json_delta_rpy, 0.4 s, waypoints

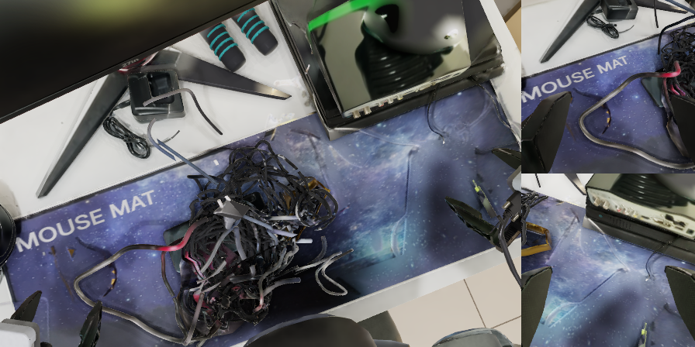R 176 -272 178, 73 35 -59, 42 -91 -3, 82. L 190 256 160, 71 -44 -55, -46 -88 12, 74. Camera 158 17 843, 16 -5 -99, -32 -95 0

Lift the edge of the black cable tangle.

{"left": {"position": {"x": 92.9, "y": -97.3, "z": -40.4}, "rotation": {"roll": -12.6, "pitch": 4.6, "yaw": -25.0}, "grip": 0.90}}
